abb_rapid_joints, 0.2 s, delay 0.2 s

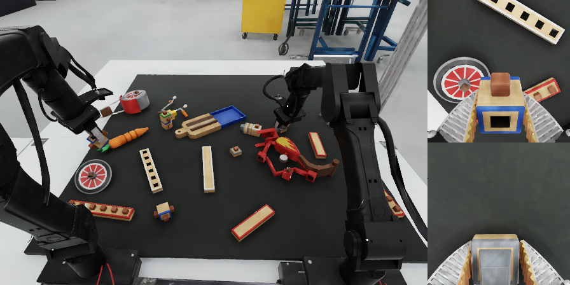R joints 5 145 121 -52 -6 -24, 538 -233 17, 22 12 -97, 47 -88 0, 34. L joints 15 74 69 -74 12 49, 241 319 203, 22 -14 -97, -56 -83 -1, 31. Camera -195 -3 566, 75 4 -66, 4 -100 -1
T_ROB_R: MoveAbsJ [5.2,145.3,121.0,-51.9,-6.1,-24.1], vmax, fine, tool0;
T_ROB_R: g_MoveTo 34.3;
T_ROB_L: MoveAbsJ [15.4,74.0,68.8,-73.9,11.6,48.7], vmax, fine, tool0;
T_ROB_L: g_MoveTo 31.0;

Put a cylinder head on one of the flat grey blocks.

T_ROB_R: MoveAbsJ [5.4,143.6,122.5,-54.6,-6.1,-23.9], vmax, fine, tool0;
T_ROB_R: g_MoveTo 0.0;
T_ROB_L: g_MoveTo 0.0;
